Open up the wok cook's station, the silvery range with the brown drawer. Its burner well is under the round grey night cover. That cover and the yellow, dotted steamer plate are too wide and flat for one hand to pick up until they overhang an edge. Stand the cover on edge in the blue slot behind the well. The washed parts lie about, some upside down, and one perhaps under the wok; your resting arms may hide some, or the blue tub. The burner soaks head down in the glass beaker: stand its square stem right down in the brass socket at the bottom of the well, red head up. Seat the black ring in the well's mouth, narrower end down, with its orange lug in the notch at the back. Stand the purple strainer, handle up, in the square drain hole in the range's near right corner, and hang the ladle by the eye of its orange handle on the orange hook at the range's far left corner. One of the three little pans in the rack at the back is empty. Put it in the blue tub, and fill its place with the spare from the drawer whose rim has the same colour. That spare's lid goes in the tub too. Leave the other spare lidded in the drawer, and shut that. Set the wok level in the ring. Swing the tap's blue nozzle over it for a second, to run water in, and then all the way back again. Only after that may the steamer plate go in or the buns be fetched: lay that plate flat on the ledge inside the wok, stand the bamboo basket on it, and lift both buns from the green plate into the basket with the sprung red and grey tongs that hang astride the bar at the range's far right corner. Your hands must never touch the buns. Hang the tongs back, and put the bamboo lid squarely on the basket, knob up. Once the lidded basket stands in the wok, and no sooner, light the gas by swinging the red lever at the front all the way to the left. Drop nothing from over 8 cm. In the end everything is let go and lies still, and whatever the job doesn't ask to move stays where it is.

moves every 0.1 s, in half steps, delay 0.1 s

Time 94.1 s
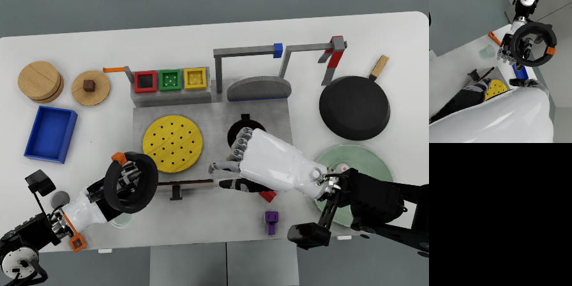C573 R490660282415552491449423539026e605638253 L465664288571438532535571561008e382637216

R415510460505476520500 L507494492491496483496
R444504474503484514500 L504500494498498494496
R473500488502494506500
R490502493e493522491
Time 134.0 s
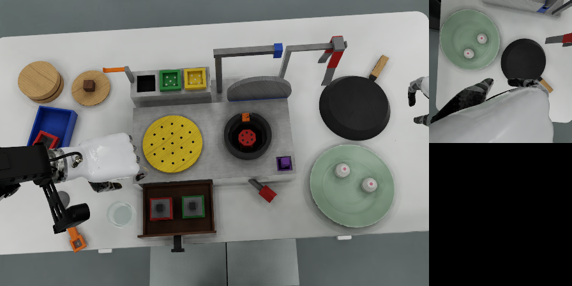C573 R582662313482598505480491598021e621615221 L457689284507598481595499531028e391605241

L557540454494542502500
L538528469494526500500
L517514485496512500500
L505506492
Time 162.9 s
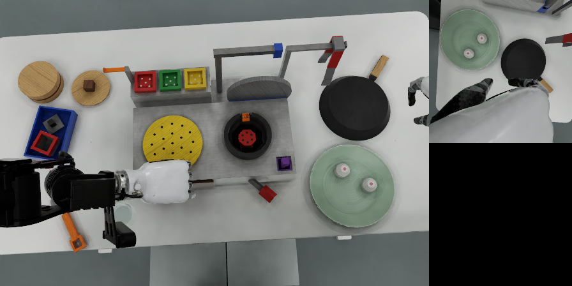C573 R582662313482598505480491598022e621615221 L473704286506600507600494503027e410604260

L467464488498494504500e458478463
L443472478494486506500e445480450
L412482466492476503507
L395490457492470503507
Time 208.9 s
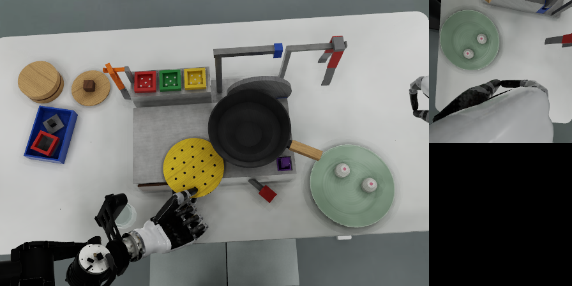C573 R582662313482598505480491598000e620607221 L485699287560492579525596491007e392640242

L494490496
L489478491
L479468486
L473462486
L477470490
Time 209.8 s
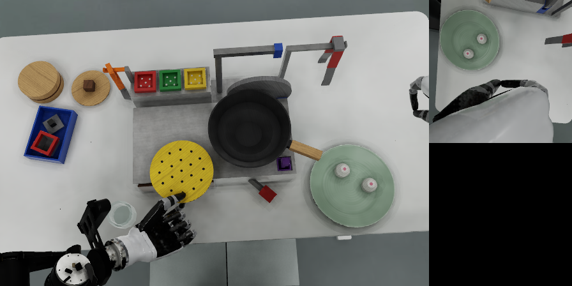C573 R582662313482598505480491598000e620607221 L480691283560492580525596491007e387632237

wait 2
L489488519494494502497
L475476538490488505497
L468444554486484505497
L464426560480480505497
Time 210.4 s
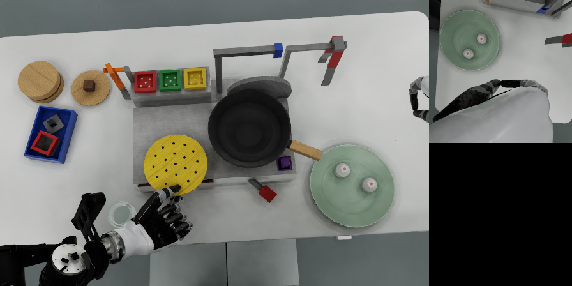C573 R582662313482598505480491598000e620607221 L475687288554503584523596482007e387627237

L485406545478484500497
L508398527478490496497
L545400511482504495497
L568408507486512493497
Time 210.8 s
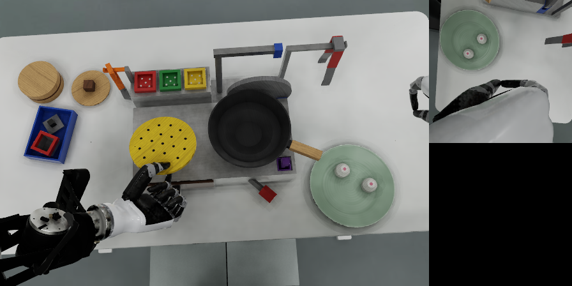C573 R582662313482598505480491598000e620607221 L476670293548519586526590466007e388616241

L593430511491520491497
L609450518493522489497e565468575
L617486522487520489497e579482582
L614512528485518489497
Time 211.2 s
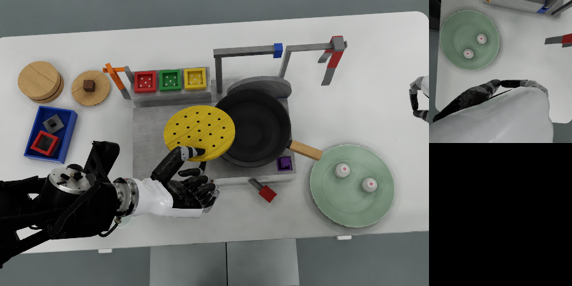C573 R582662313482598505480491598000e620607221 L496660297559522577528585454007e399613252

L596546527481512491497
L576566525478506494497
L546554527484504499497e558510534
L526532530490502499497e543492521
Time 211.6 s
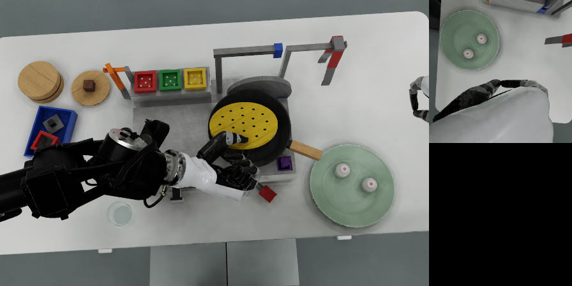C573 R582662313482598505480491598000e620607221 L511670303565530570528576442007e411616263

L510508529
L505502518
L503500508
L502500504e506486500
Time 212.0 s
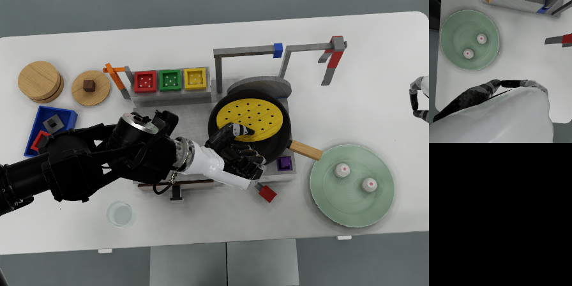C573 R582662313482598505480491598000e620607221 L513671307565530570529575441007e416616265

Le504486500
L500496502
hold
hold
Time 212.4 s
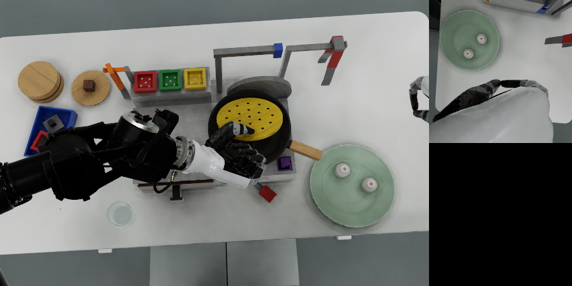C573 R582662313482598505480491598000e620607221 L513671307565530570528576441007e416614266

hold
hold
L500504498
L500506498502500500497
L500512498
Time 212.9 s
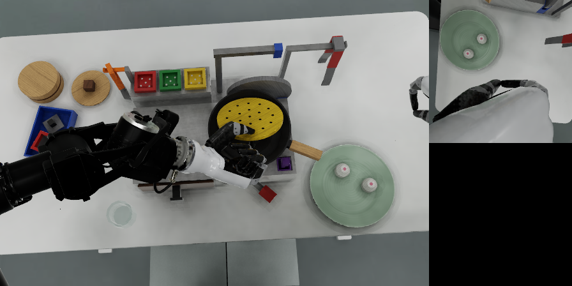C573 R582662313482598505480491598000e620607221 L513672307565529570529576442007e417614266

L500516498e508488503
L502516496e510484503
L502510500
L502508500
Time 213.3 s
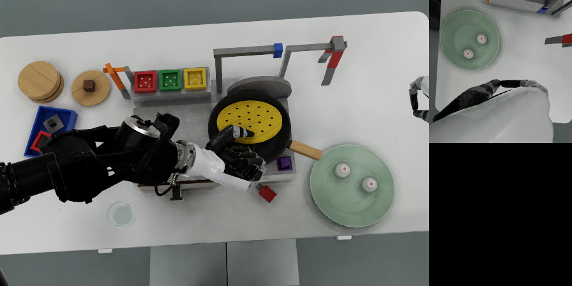C573 R582662313482598505480491598000e620607221 L513675307565530570528576442007e418613266

L500508500
L500504498502502500514
L500502500502502500514e504490500
L500502500500500500509e504490500
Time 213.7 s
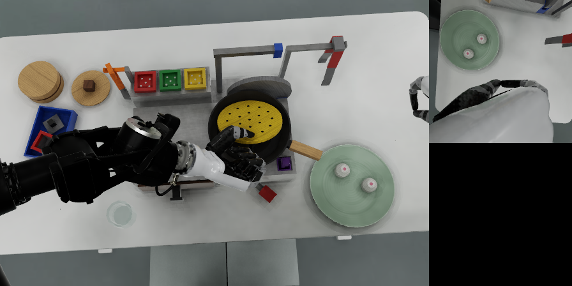C573 R582662313482598505480491598000e620607221 L513676307565529570528576442010e418613266

hold
hold
hold
L498500498500500498512
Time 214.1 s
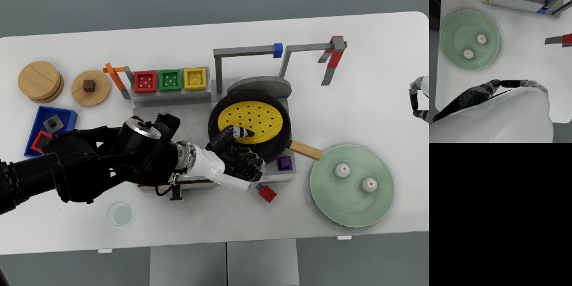C573 R582662313482598505480491598000e620607221 L513675307565529570528577442010e418612266

L496496498500500498512
L492494495500500498525
L492492495500502496521
L490490495500502496528e492482493
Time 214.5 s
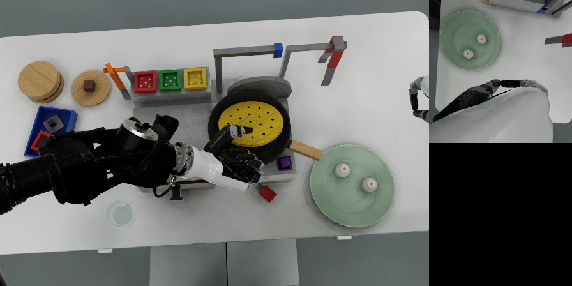C573 R582662313482598505480491598000e620607221 L512674306566528569529576442036e417611265

L490490495500500496521e492480493
L495486490502500498519
L495488484500502498512
L498490476500502498507
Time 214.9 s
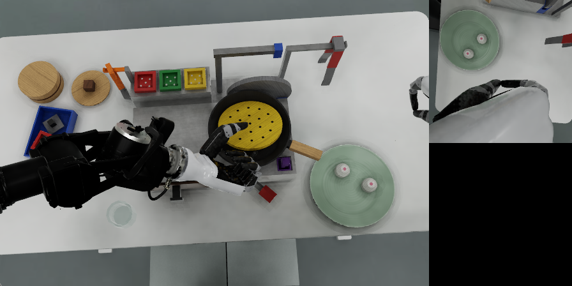C573 R582662313482598505480491598000e620607221 L511673304567527569530575442060e415609264

L500490472
L502492476
L501494486
L500496494
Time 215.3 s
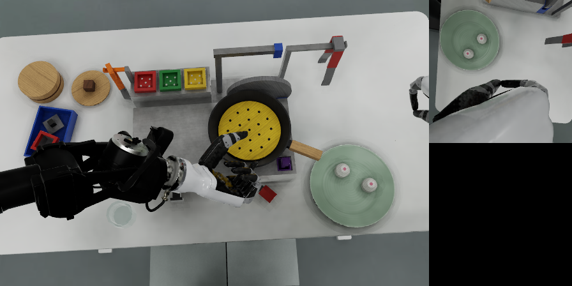C573 R582662313482598505480491598000e620607221 L511672299568527569530575441061e414608263

L500496500
L500496502
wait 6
L500490500
L498480502500498498500
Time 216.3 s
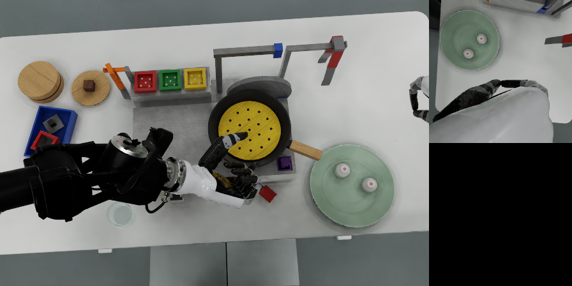C573 R582662313482598505480491598000e620607221 L511671299568526569530575442061e413608262

L483474517499484490500
L470474530497470484500
L444486554494450474509
L427494573490438465509
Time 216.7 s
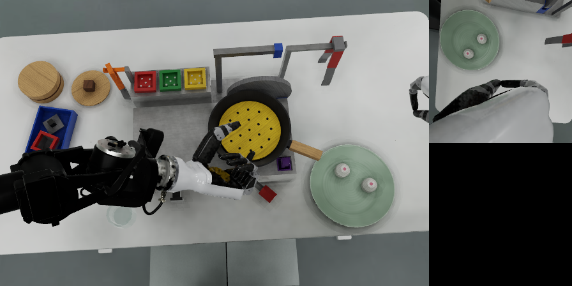C573 R582662313482598505480491598000e620607221 L506665306555519582552569449064e407610259

L410508580488434467511e446570470
L408512580488434467509e456578471
L403524573484436467511
L401524571486438469509
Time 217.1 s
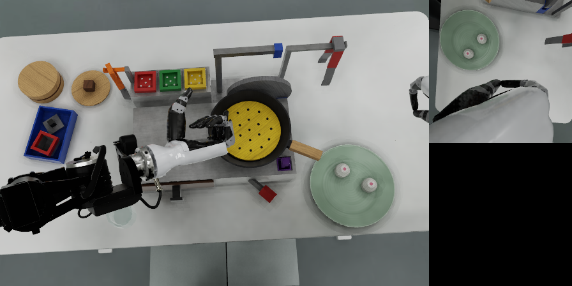C573 R582662313482598505480491598000e620607221 L490664321521515597582551474074e400621255

L395526569486440471511
L395530563486442471508
L392530561488442469510
L392528559488444467508
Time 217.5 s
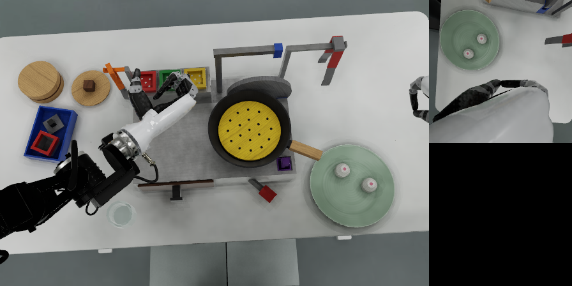C573 R582662313482598505480491598000e620607221 L466665338478523595595528515087e397639248

L392528555490446469507
L394526551492448469500
L394526547492452471500
L393528543492452471500
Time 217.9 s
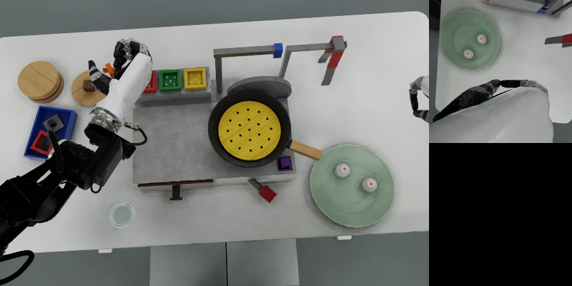C573 R582662313482598505480491598000e620607221 L442668350451535580586509550091e401650245

L391536537492454473500
L393542533492456473500
L394554523490456473500
L397560515488456473500
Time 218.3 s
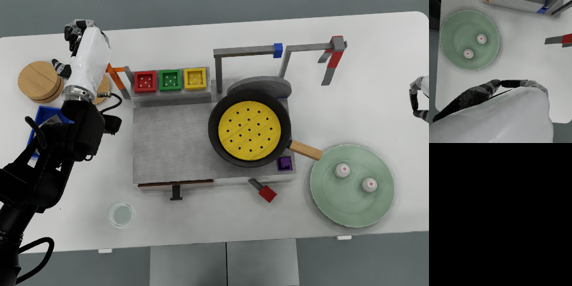C573 R582662313482598505480491598000e620607221 L418675357435549558566497575091e407657246

L404576503486458473500e547528511
L410586496484460473500e549522515
L431600483482464475500
L443598478482468477500
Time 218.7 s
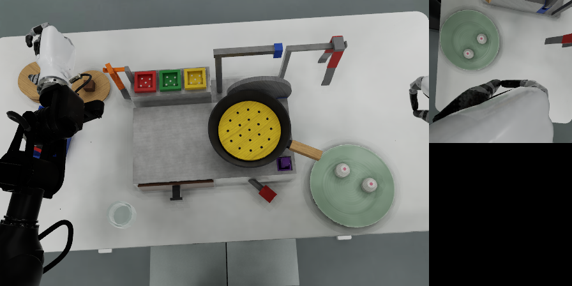C573 R582662313482598505480491598000e620607221 L398691356432566532540497592091e415661249

L465572484485478483500
L481546489491488489500e531506512
L496520496496496496500e526510506
L508516497
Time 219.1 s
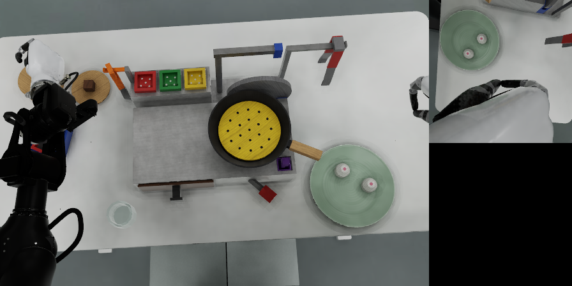C573 R582662313482598505480491598000e620607221 L392701353435574520529500596091e419661251

L506508498
L500504498
hold
L502504498
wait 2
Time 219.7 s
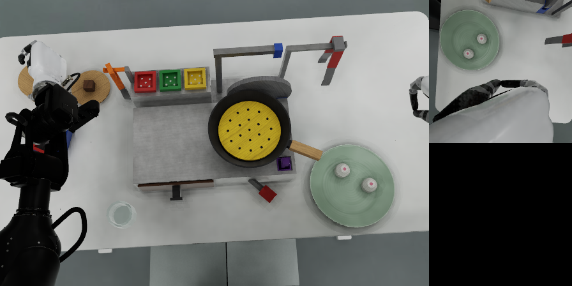C573 R582662313482598505480491598000e620607221 L393702353435574519529500596091e420662250

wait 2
L504502496498508498500
L507504492498518496500
L503510488498528496500
L501514484496532496500e484516473
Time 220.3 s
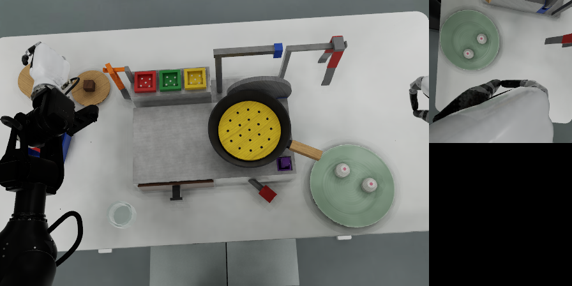C573 R582662313482598505480491598000e620607221 L395703353440576525539500592091e418663249

L493518487496522498500e501512486
L494524496498510498500
L494526504
L487518507
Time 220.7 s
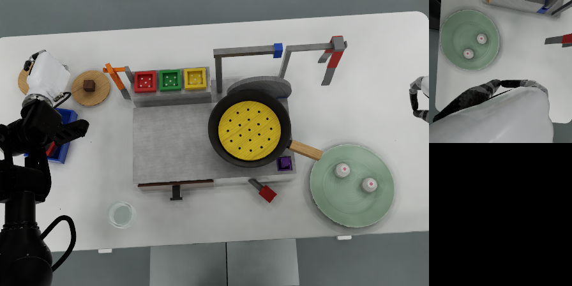C573 R582662313482598505480491598000e620607221 L395707351445577532551502586091e417664246

L487508509
L487502509e515494515
L489498507e517496513
L501500508
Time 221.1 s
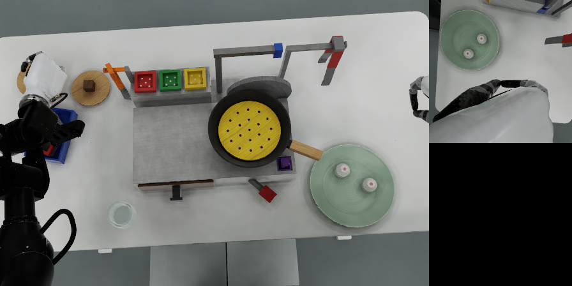C573 R582662313482598505480491598000e620607221 L391709352444577532551502586091e418663248

L502498504500502498475
L500496504500500500475
L498496502500500500487
L500496502502500500487
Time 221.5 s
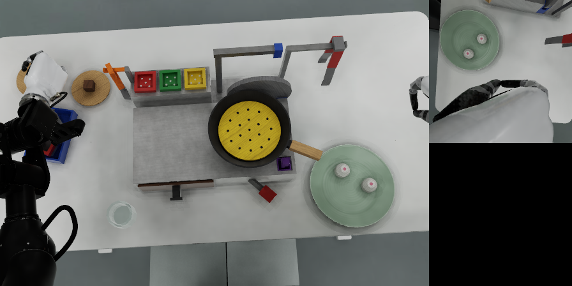C573 R582662313482598505480491598000e620607221 L392709353445577531552502586086e419663249

L500496502502500500487
L500486500
L500476500
L498462502
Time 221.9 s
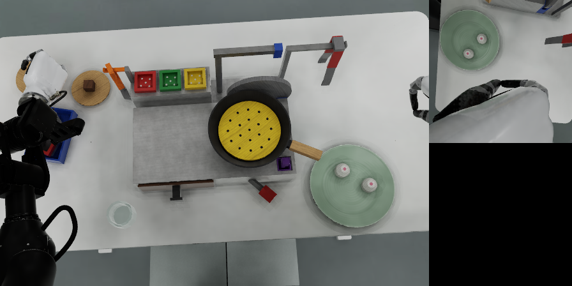C573 R582662313482598505480491598000e620607221 L392706353445577532552501586086e419663249

L496454500
L496460500
L498472500
L498488500
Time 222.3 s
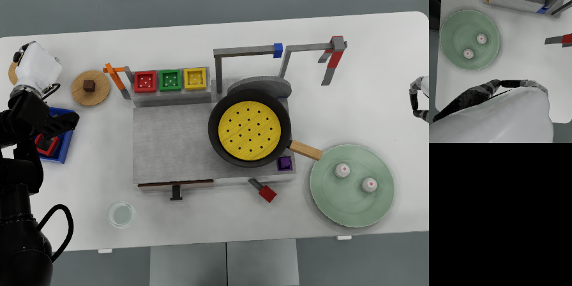C573 R582662313482598505480491598000e620607221 L392699353445577532552502586086e418663249

L498496500
hold
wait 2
R476502498502494504514 L498484502503508514490
R452504497503488508508 L498468502506516528490
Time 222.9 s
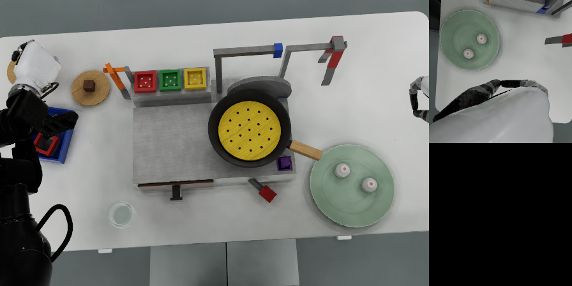C573 R581662313481598506479490597000e620607222 L392698353444576533553502585086e417663248

R416510492505476516505 L504454498511526545490
R390514490507470521500 L508448497512534557490
R380518490507468521506 L517454491508538563490
R379518488507466521506 L523460486508538565490
